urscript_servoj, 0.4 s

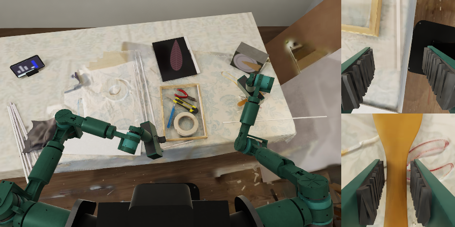R joints -55 92 122 -84 -34 97 36, 572 -457 47, 18 -31 -93, -86 -52 0, 25. L joints 14 84 2 -99 -67 75 -33, 308 29 61, 6 -26 -96, -97 -24 0, 47. Camera 2 -15 1155, 40 -1 -92, -1 -100 1
servoj([-0.9526, 1.6045, 2.1355, -1.4651, -0.5880, 1.6856, 0.6301]) # right
rq_move(176) # right
servoj([0.2440, 1.4666, 0.0306, -1.7267, -1.1674, 1.3089, -0.5840]) # left
rq_move(104) # left

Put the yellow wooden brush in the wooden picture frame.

servoj([-0.9570, 1.6125, 2.1298, -1.4834, -0.5922, 1.6979, 0.6235]) # right
rq_move(228) # right
rq_move(106) # left
